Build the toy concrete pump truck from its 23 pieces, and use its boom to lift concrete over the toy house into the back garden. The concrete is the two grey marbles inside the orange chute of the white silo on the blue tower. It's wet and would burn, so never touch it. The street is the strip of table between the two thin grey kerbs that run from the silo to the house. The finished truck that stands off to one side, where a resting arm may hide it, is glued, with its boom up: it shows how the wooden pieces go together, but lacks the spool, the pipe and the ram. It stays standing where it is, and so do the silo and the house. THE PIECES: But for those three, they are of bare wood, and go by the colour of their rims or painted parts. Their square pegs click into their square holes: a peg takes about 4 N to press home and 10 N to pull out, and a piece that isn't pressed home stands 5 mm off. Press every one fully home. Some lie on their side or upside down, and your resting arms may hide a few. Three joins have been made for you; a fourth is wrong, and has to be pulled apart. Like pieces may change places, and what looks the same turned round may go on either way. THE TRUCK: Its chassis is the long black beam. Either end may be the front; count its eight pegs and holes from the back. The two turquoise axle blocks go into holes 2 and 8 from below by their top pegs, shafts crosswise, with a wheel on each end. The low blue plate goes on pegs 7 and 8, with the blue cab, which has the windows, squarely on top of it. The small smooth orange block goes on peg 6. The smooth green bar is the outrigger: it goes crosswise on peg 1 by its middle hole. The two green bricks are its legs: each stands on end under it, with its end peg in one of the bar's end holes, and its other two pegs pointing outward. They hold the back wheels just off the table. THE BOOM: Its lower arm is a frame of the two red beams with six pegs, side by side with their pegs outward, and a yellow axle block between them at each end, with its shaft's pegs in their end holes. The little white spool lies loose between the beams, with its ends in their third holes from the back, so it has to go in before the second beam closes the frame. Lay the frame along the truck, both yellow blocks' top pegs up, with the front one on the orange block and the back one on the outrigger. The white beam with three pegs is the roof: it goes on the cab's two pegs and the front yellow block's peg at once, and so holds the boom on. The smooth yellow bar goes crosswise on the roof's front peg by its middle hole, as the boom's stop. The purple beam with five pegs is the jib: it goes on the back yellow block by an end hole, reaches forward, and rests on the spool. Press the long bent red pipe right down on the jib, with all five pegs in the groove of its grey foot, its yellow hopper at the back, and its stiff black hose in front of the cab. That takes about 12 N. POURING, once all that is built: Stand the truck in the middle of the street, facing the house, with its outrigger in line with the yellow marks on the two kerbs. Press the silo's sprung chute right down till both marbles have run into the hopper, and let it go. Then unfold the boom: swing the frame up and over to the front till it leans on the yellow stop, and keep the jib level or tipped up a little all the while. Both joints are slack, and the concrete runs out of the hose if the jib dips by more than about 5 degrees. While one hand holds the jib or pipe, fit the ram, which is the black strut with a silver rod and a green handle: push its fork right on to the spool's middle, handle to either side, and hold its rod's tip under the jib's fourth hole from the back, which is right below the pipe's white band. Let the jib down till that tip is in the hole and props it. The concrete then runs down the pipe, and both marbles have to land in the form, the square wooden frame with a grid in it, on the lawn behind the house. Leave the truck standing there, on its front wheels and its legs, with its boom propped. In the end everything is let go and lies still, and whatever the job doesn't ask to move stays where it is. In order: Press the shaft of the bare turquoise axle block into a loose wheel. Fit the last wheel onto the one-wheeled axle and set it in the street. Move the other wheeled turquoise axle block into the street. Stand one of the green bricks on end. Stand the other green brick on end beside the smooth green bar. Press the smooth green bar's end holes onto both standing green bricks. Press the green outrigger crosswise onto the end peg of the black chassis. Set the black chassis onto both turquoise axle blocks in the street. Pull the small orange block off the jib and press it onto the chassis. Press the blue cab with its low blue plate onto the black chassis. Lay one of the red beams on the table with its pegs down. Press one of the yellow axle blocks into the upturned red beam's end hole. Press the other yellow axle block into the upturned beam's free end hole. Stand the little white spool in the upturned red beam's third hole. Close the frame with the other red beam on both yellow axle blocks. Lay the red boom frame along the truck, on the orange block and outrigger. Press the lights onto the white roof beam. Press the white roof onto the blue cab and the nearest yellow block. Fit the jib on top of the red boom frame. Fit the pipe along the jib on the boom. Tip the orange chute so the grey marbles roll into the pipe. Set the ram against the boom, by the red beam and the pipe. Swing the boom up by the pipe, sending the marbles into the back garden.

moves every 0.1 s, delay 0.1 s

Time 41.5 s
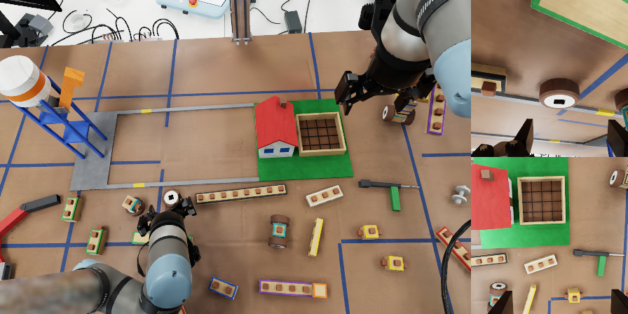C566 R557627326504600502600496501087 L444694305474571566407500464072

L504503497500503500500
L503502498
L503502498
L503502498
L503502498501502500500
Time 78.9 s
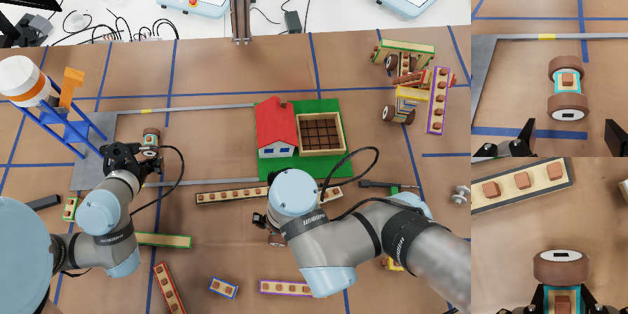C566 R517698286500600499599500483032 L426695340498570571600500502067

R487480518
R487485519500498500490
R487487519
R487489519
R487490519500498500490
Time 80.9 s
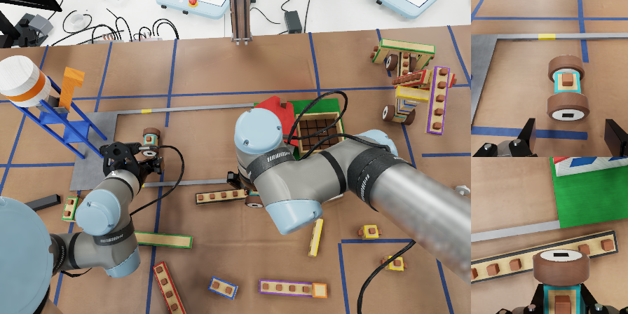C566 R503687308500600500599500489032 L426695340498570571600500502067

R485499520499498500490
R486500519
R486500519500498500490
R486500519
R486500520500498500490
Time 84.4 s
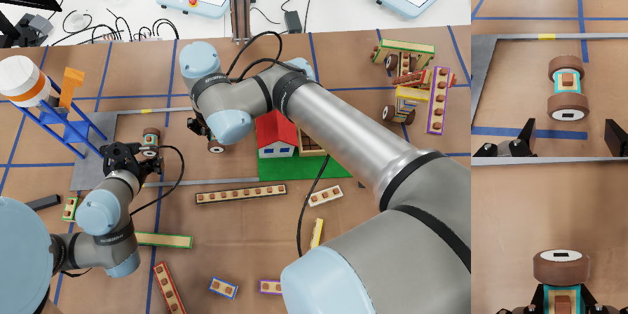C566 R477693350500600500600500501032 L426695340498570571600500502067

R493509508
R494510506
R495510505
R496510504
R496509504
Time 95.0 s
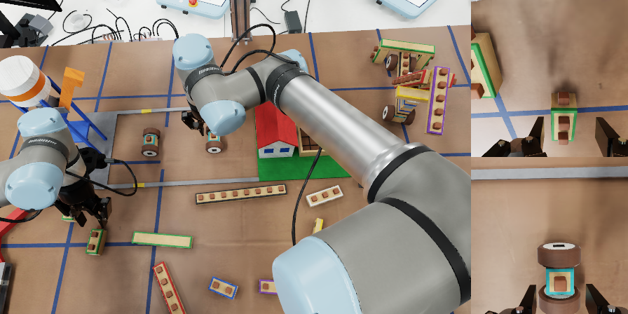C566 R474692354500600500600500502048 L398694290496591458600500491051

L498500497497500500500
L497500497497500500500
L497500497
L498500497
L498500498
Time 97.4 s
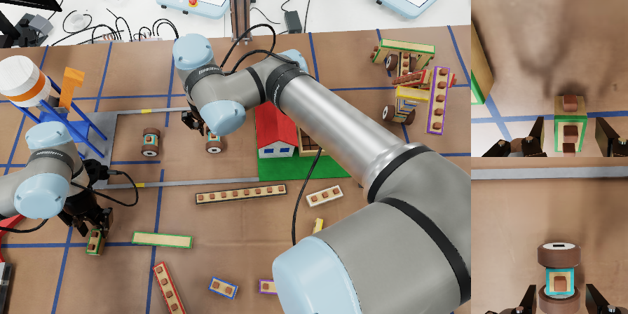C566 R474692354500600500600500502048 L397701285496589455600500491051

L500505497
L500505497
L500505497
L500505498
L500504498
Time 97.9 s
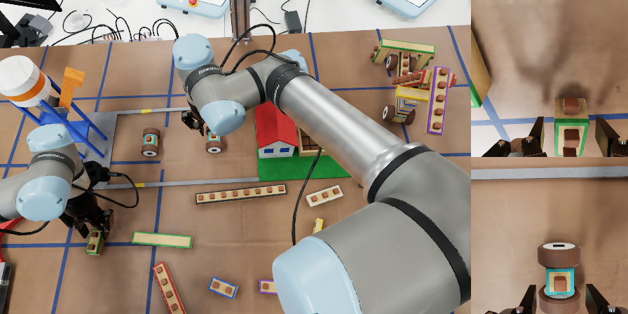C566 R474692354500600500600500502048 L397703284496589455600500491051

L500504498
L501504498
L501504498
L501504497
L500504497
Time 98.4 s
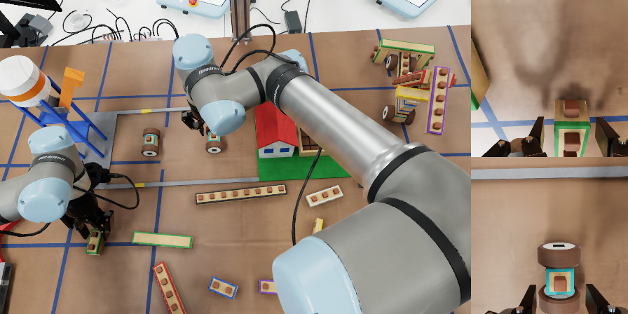C566 R474692354500600500600500502048 L397704283496589455600500491051

L500504497
L500503498
L500503499
L500502499
hold
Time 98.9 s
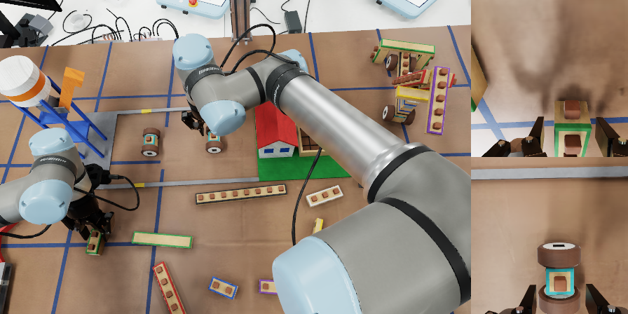C566 R474692354500600500600500502048 L396705283496589455600500491051

hold
L501500500499501500460
L501500500499501501460
L501500500499501501460
hold
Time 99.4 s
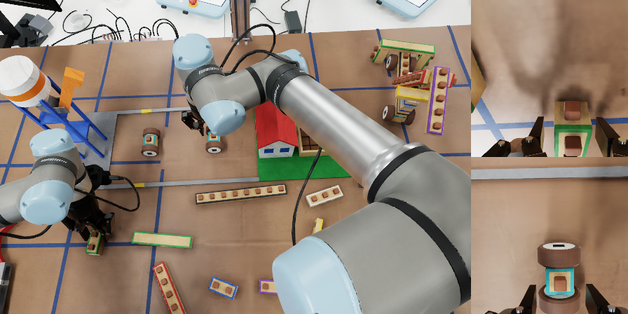C566 R474692354500600500600500502048 L397705283496589455600500491045

L500499501500500500461
L500499501501500500468
L500499501501500500468
L500500500501500500468
hold
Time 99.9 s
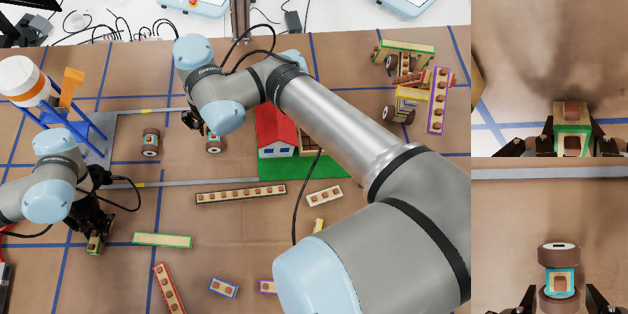C566 R474692354500600500600500502048 L397705283495589455600500490032

hold
hold
hold
hold
hold
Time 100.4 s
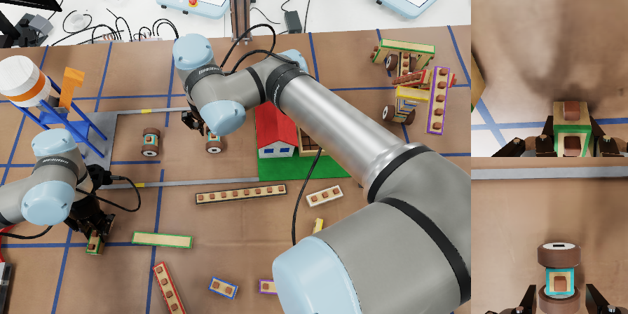C566 R474692354500600500600500502048 L397705283495589455600500490032

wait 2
L500495501
L500489501
L499481501501500499490
L499474502503501498490
L499476502509503496490
L499479503515505493490
L499485503520507491490
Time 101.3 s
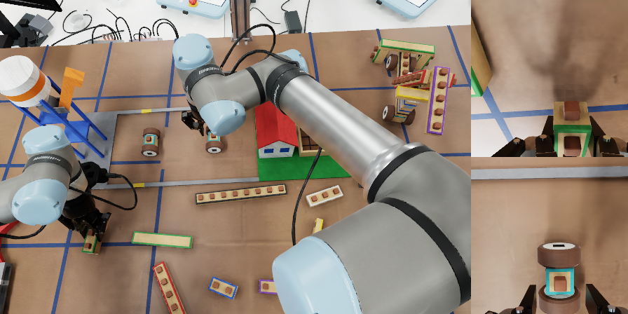C566 R474692354500600500600500502048 L397700283496591458599499489032

L499490503524509489490
L499493503527510489490
L499495504528511488490
L499495504529511488490
L499495504529511488490
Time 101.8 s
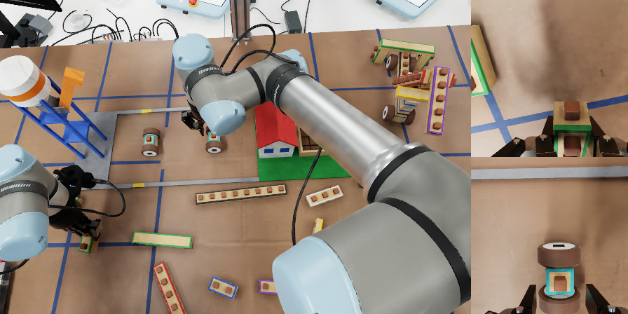C566 R474692354500600500600500502048 L396697284505598481597491479032

L499495504529511488490
L499495504529511488490
L499495504529511488490
L499495504529511488490
L499495504529510488490
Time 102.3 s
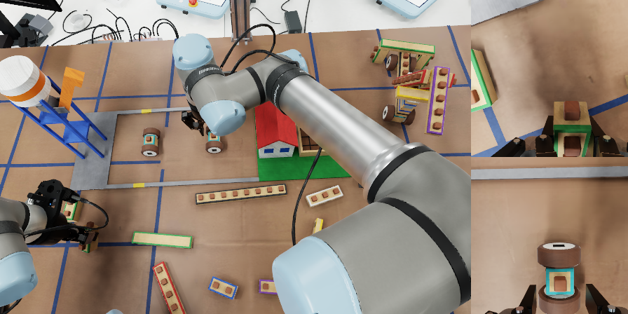C566 R474692354500600500600500502048 L396695284519598509592486465032

L499495504529510488490
L499494504529510488490
L499494504529510488490
L499494504529510488490
L499494504529510488490
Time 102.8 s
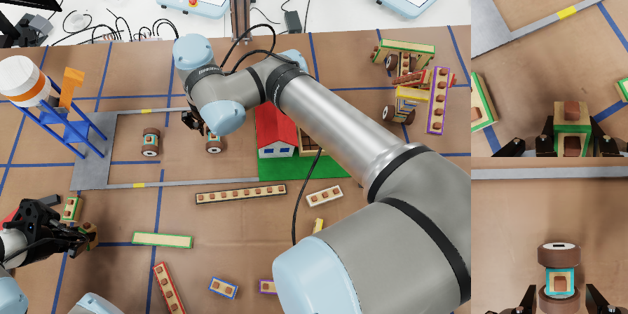C566 R474692354500600500600500502048 L396694285534588534586485450032

L498493504530510488490
L498493504530510488490
L498493504530510488490
L499493504530510488490
L499494503528509489490
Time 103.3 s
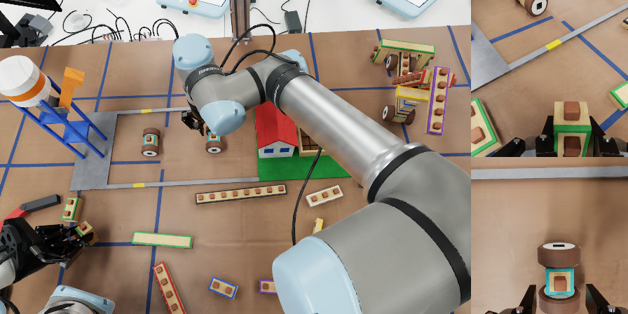C566 R474692354500600500600500502048 L396692286550569553577491437032

L498496503526508489490
L497499502520506492490
L498503502514504494490
L498506501509503496490
L499507501505502498490
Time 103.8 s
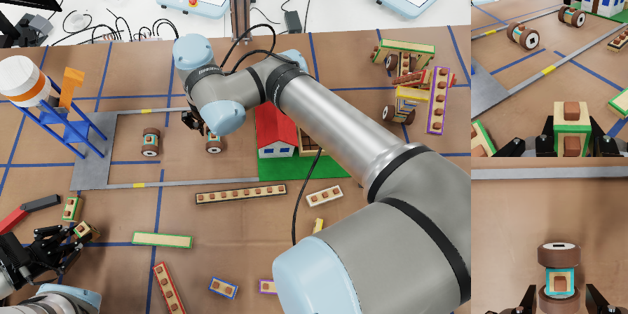C566 R474692354500600500600500502048 L396692287561549562572499430032

L499507501503501499490
L499507501
L499506500
L500506500
L500506500
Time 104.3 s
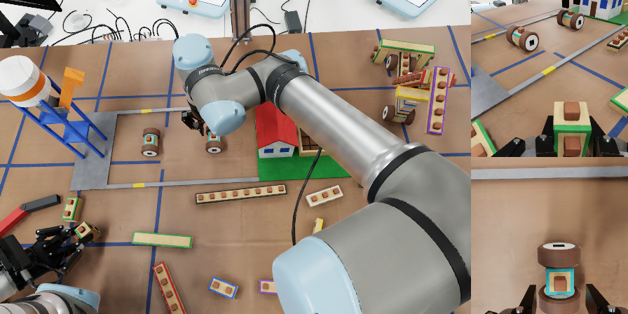C566 R474692354500600500600500502048 L395694287563546563571500429032

L500505500
L500505500
L500504500
L500504500
L500504500
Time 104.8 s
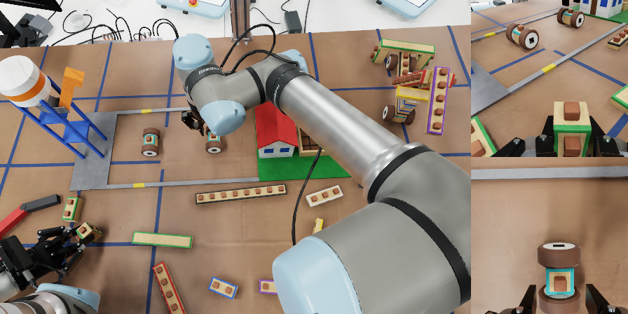C566 R474692354500600500600500502048 L395695287563546563571500429032

L500504500
L500505500
L500505500
L500504500
L500503500
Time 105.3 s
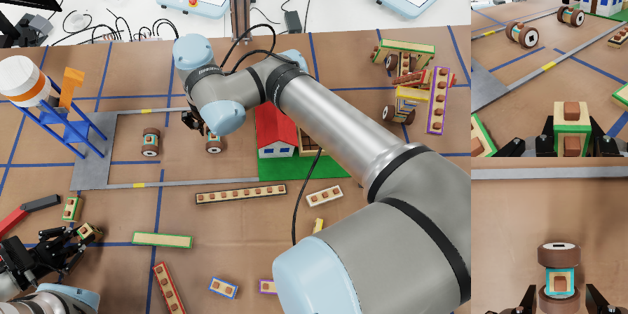C566 R474692354500600500600500502048 L395696287563546563571500429032

L500503500
L501503500
L501503500
hold
hold
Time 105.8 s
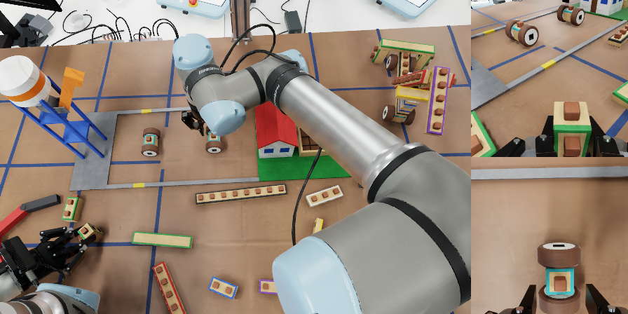C566 R474692354500600500600500502048 L395697287563546563571500429032

hold
hold
L500500500501500500516
L500500500501500500516
L500500500501500500516
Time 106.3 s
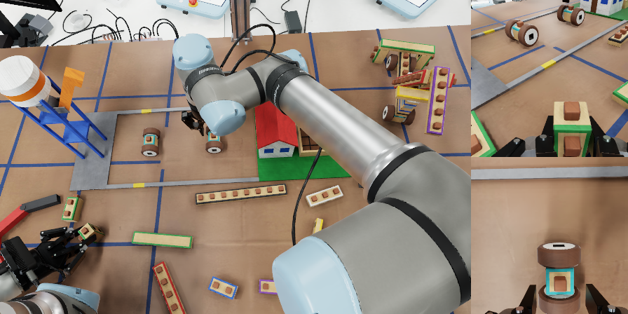C566 R474692354500600500600500502048 L395698287563545563571500429032

L500500500500500500516
L500499500500500500514
hold
hold
hold
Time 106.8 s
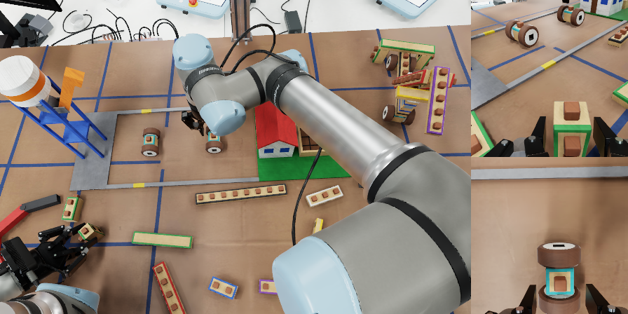C566 R474692354500600500600500502048 L395698287563545563571501429048

hold
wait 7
L497498497
L494496493
L490493490
L487491487
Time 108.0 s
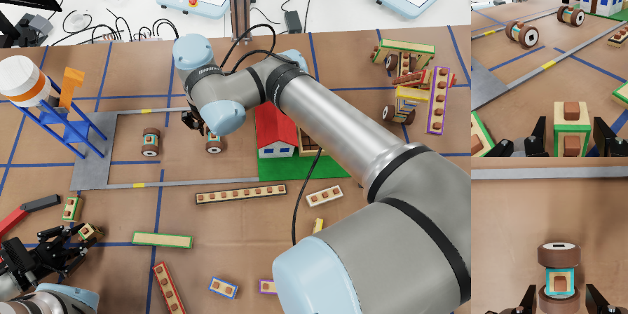C566 R474692354500600500600500502048 L395697287563545563571501429048

L485489486499500500500
L485489486
L485486490494497502500
L485483494489494504500
L487481502483491507500
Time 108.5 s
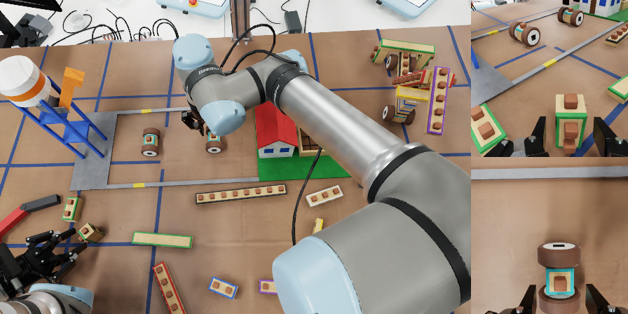C566 R474692354500600500600500502048 L391694283562547563571500430048

L488479508478488509500
L490478513475487511500
L490478516473486512500
L490481518474486512500
L489484520475486511500
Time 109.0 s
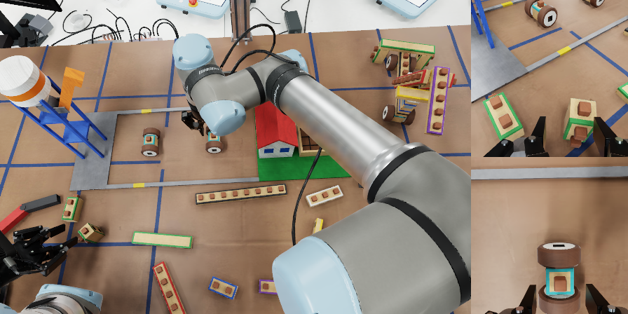C566 R474692354500600500600500502048 L387688285550566556579492439048

L491488517480488509500
L491492518481488509500
L491496519481489509500
L491498518482490508500
L490499519481490508500
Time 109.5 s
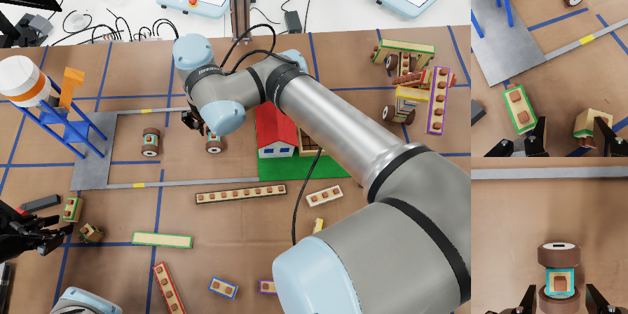C566 R474692354500600500600500502048 L384685291536582544587488452048

L490500519481489509500
L490500518482490508500
L490501519482489509500
L490501519481489509500
L491501518482490508500
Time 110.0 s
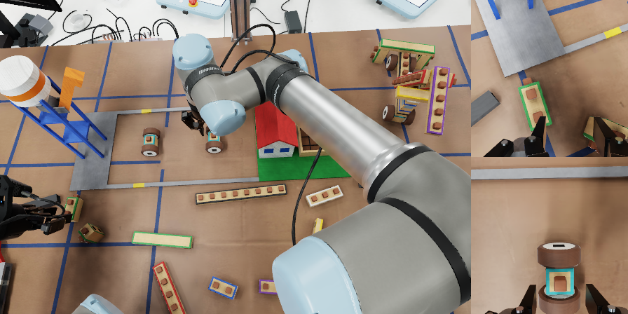C566 R474692354500600500600500502048 L381685296524592530592488464048

L491503517482490508500
L492504516483491508500
L492506515483491507500
L494505512486493506500
L495507510487493505500
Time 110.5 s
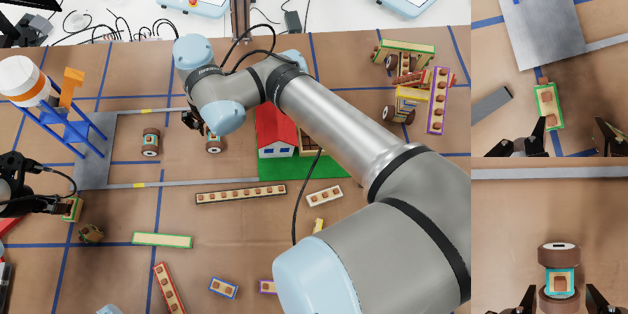C566 R474692354500600500600500502048 L379686301513598515596491475048

L496507508488494505500
L496508507489494505500
L496508507489494505500
L496508506490495504500
L497507505491496504500
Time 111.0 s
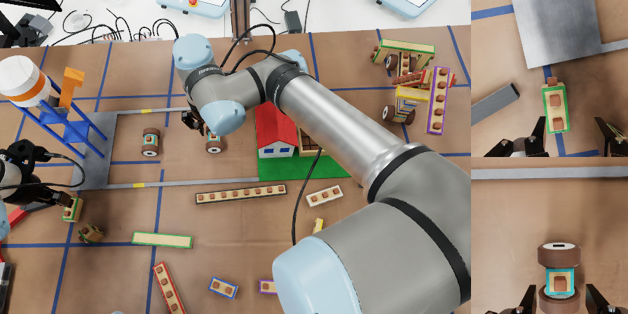C566 R474692354500600500600500502048 L378688304507600503598493483048

L497507505492496503500
L497506504493496503500
L498505504493496503500
L498505503494497502500
L498505503494497502500
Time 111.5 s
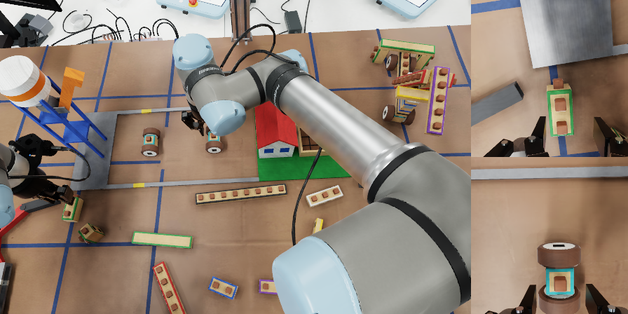C566 R474692354500600500600500502048 L377690306504600495599496488048

L498504503495498502500
L498504503495498502500
L498504502496498502500
L499503502496498502500
L499503502496498501500
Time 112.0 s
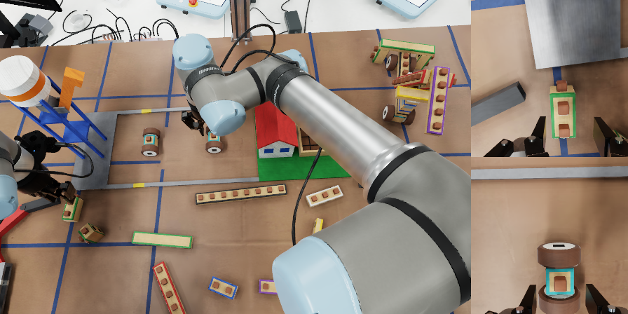C566 R474692354500600500600500502048 L376691307501600490599498490048

L499503502496498501500
L499503501497498501500
L499503501497498501500
L499503501497498501500
L499503502496498501500
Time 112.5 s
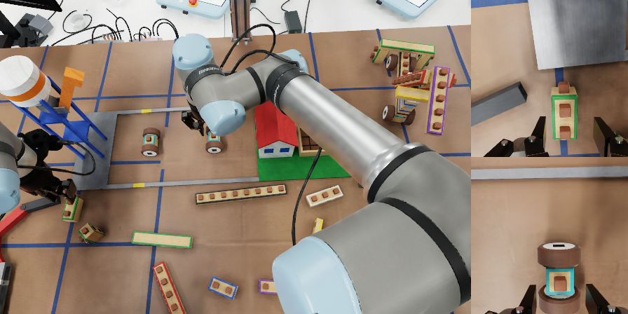C566 R474692354500600500600500502048 L376692307500599487600499492048

L498503502496498502500
L498503502496498502500
L499502501497499501500
hold
hold
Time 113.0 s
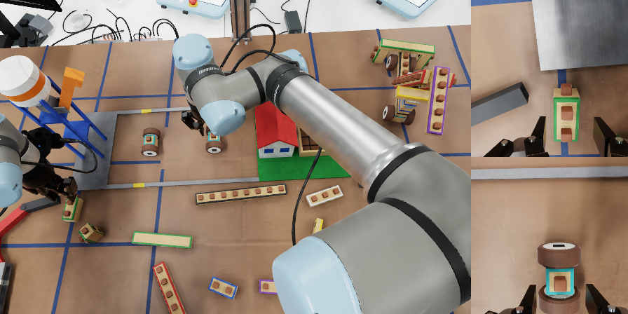C566 R474692354500600500600500502048 L376692308499599484600500494048

hold
hold
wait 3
L500503499
L500506499
L500510498
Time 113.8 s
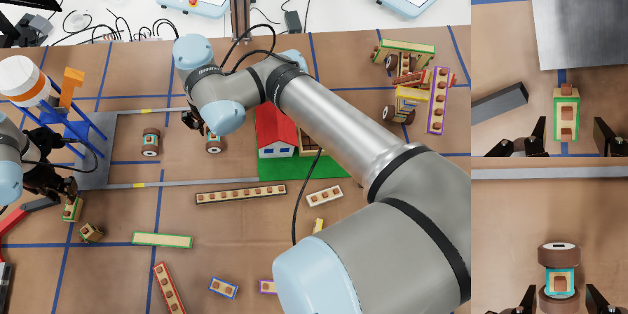C566 R474692354500600500600500502048 L376693308499598483600500494048

L500514497
L500515497
L499515497
L499514497
L499513497
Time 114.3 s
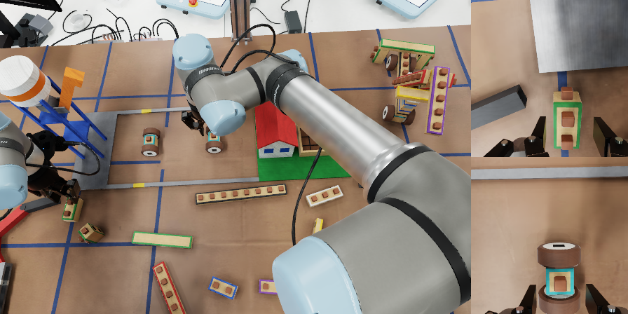C566 R474692354500600500600500502048 L376696308499598483600500494048

L499512497
L500511497
L500511497
L500510497
L500508498
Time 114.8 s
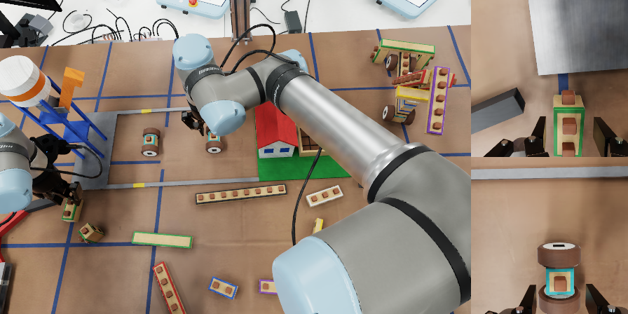C566 R474692354500600500600500502048 L375700307499598483600500494048

L499507498
L499507498
L499506498
L500506498
L500505498
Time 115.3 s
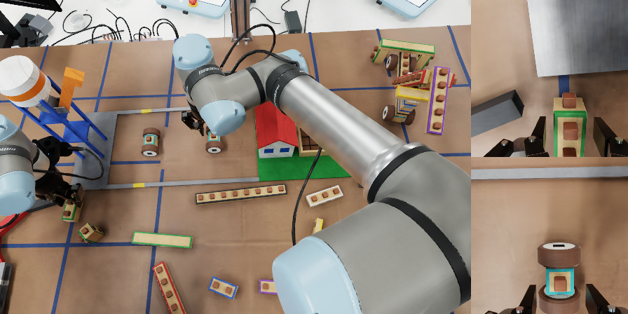C566 R474692354500600500600500502048 L375702307499598483600500494048

L500505498
L500505498
L500505498
L500505498
L500505498
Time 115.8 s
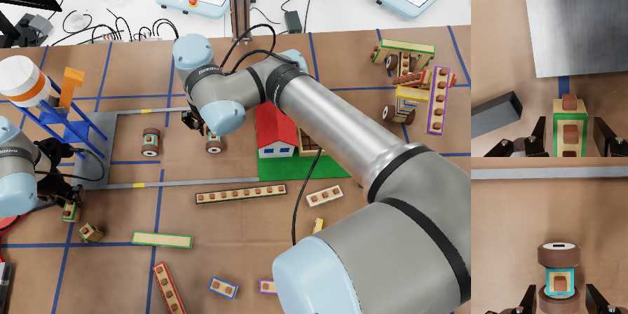C566 R474692354500600500600500502048 L375703306499598483600500494048

L500505498
L499505499
L499504499
L499504499
L500503499
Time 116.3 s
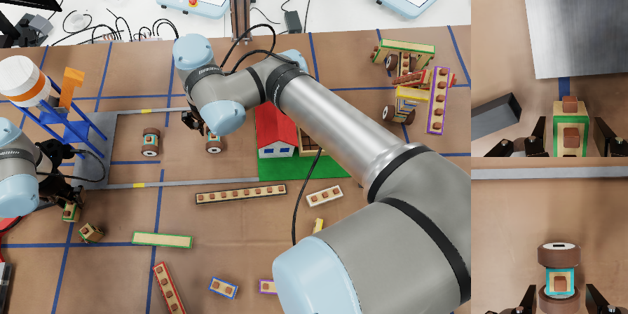C566 R474692354500600500600500502048 L375704306499598483600500494048

L500503498
L500502498
L500501499
L500501499500500500460
L500501499500500500460
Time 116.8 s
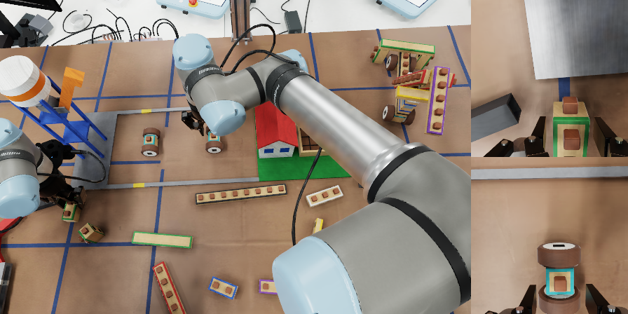C566 R474692354500600500600500502048 L375705306499598483600500494048

L500501499500500500460
hold
L500500499500500500465
L500500500500500500468
L500500500500500500468
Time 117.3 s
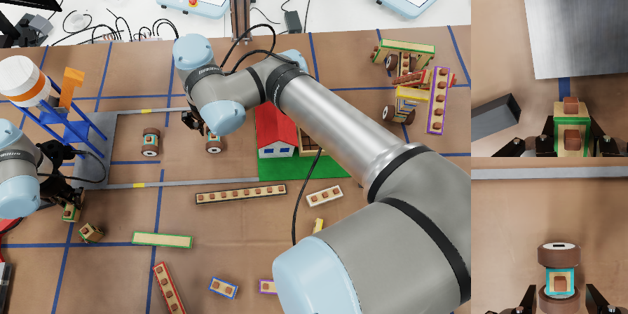C566 R474692354500600500600500502048 L375705306499599483600500494032

L500500500500500500468
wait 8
L500495499
L500489499
L502480499501501499490
L505473500503503497490
L510475502506506494490
L516479502508510490490
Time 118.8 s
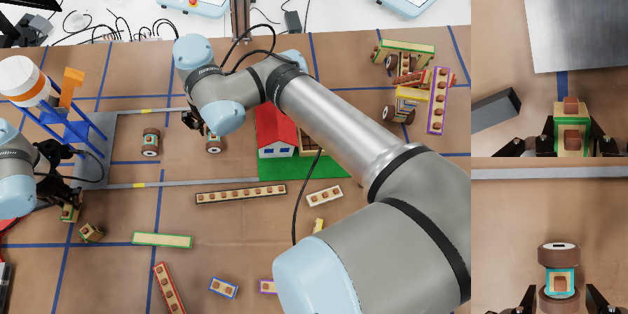C566 R474692354500600500600500502048 L376702305500599483600499493032

L517485502508510489490
L521490501509512488490
L523493501510513487490
L523495501511513487490
L524496501511514486490
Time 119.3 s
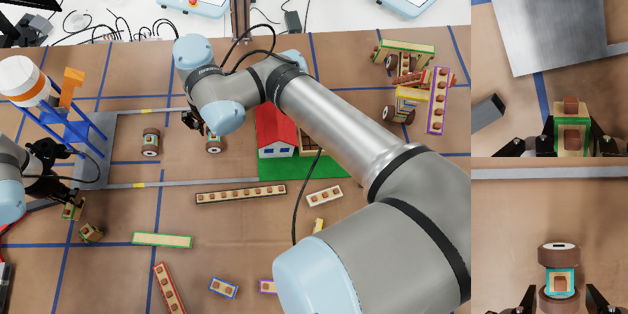C566 R474692354500600500600500502048 L381697305510599491598489482032

L524496501512514486490
L524496501511514486490
L524496501512514486490
L525496501512514485490
L524496501511514486490
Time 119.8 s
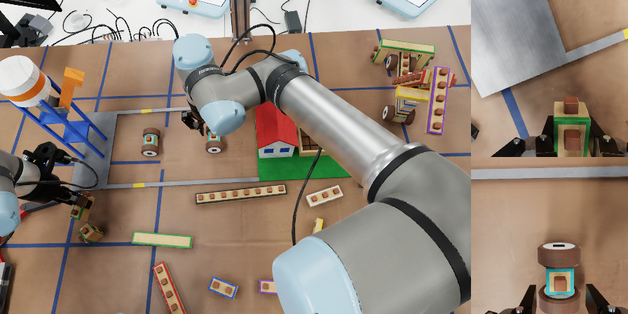C566 R474692354500600500600500502048 L388697305524597500591477466032

L524496501511514485490
L525496501511514485490
L524496501511514486490
L524496501511514486490
L525495501512514485490
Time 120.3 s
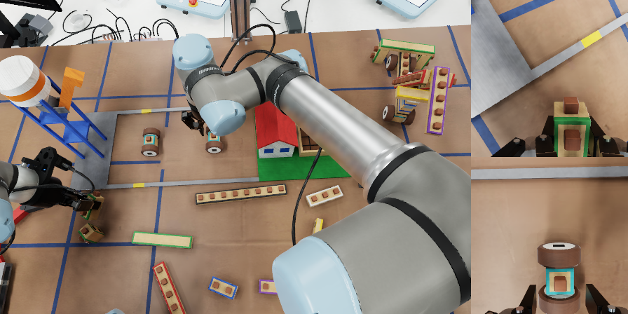C566 R474692354500600500600500502048 L396696305539592505581468450032

L524495501511514486490
L525496500512514485490
L525496500511514485490
L524497500511514486490
L524496500511514485490
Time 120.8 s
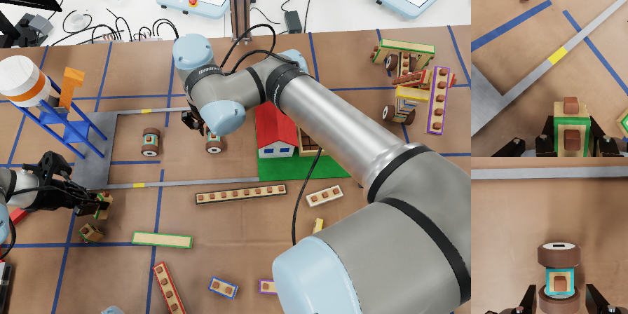C566 R474692354500600500600500502048 L403695305554584508567464435032

L524496500511514485490
L523496500511514485490
L523496501512514485490
L524496501512514485490
L523496501511514486490
